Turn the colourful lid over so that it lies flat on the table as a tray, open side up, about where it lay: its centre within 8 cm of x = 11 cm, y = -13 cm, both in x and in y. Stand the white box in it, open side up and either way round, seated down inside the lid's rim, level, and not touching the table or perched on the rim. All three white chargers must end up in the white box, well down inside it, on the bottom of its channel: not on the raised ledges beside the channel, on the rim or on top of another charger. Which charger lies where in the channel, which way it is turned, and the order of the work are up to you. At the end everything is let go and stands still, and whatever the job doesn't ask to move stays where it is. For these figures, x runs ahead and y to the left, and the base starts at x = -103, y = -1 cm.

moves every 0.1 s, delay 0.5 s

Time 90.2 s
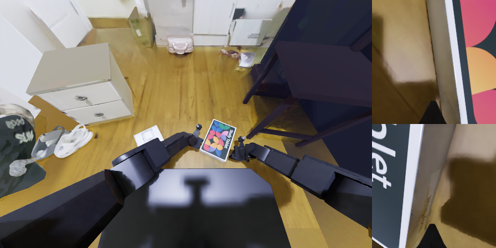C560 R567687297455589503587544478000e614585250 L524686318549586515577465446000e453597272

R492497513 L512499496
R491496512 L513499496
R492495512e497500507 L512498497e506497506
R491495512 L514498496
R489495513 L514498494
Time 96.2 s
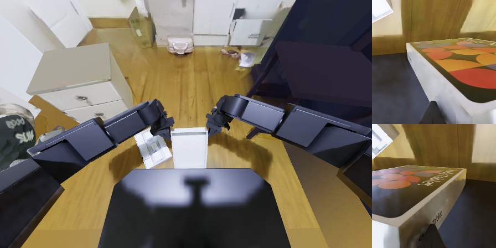C560 R526631306463584461593531481000e602569284 L483633303534585459594470518000e411578277

R491499493499498502500 L510492503501501497500
R491498494499498502500 L510492503501501497500
R491498494499498502500 L510492503501502497500 B501496500
R491498494499498502500 L510492503501501497500 B502491500
R490498494500498503500 L510492503501501497500 B503487500
R490498494500498503500 L510492503501501497500 B504483500
R491499493499497502500 L510492503501501497500 B504481500
R491499492499497502500 L510492503501501497500 B505481500
R491499494499498503500 L509492503501501497500 B505480500
R490498494499498503500 L510492503501501497500 B505480500
R491499493499498502500 L510492503501501497500 B505480500
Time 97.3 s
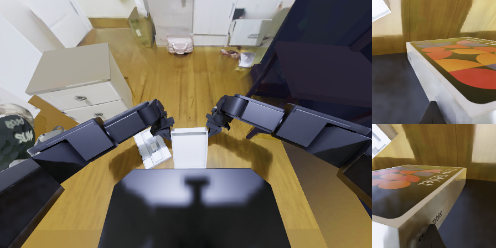C560 R527628307464584460593531482000e603567287 L485630303535585460594470519000e412575276

R491499493499498502500 L510492503501501497500 B505481500
R491499493499498502500 L510492503501501497500 B505481500
R491499493499498502500 L510492503501501497500 B505481500
R491499493499498502500 L510492503501501497500 B505481500
R491498494499498503500 L510492503501501497500 B505481500
